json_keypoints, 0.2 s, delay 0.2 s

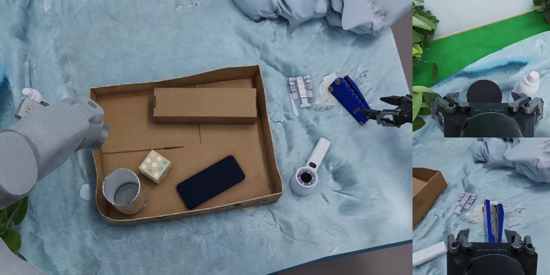R 502 -476 89, 58 42 -70, 37 -90 -23, 70. L 578 363 158, 33 56 -76, 86 -51 0, 101. Camera 99 35 1261, 33 -7 -94, -21 -98 0
{"right": {"points": [432.5, -526.4, 173.0, 485.8, -435.9, 99.6, 518.7, -516.7, 78.8]}, "left": {"points": [537.8, 295.1, 248.6, 629.8, 331.9, 157.8, 525.8, 393.5, 157.9]}}

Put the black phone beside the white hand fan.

{"right": {"points": [433.5, -432.1, 218.1, 445.1, -336.0, 129.4, 518.9, -412.5, 120.3]}, "left": {"points": [537.9, 295.2, 248.7, 630.2, 331.7, 157.9, 525.4, 393.7, 158.0]}}
